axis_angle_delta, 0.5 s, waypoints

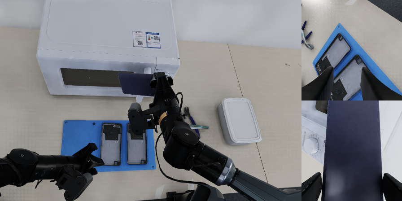R 293 -179 308, 85 -3 -53, 51 29 81, 74. L 122 -12 130, 8 -74 -67, -52 54 -66, 33. Camera -5 -10 867, 41 -22 -88, -8 -98 21

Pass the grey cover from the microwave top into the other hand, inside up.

right position: -1.5 0.4 -2.3; rotation: -0.81 -0.25 0.53 24.7; gripper: 3.2
left position: 4.9 -2.4 3.7; rotation: -0.44 0.73 0.52 18.6; gripper: 3.2
